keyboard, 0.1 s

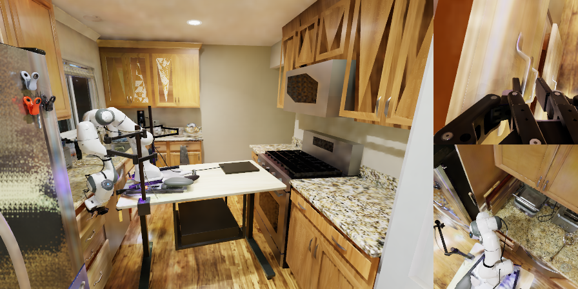R -823 780 1194, -52 79 32, 85 44 30, 20. Camera 663, 0 24 97, 100 0 0

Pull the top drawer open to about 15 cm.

> d3 r5 s1 x1
